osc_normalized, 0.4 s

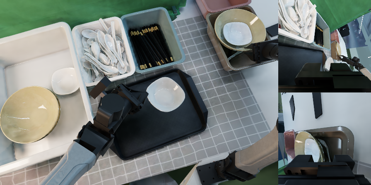R 429 -557 88, 55 -25 -80, -82 0 -57, 20. L 323 -75 173, 65 -62 -44, 0 -58 81, 2. Camera 154 -12 766, 30 -7 -95, -26 -97 -1

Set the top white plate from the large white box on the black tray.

[0.000, 0.000, 0.000, 0.000, 0.000, 0.000, 0.46, -0.084, -0.174, -0.223, 0.006, -0.003, 0.002, 1.00]
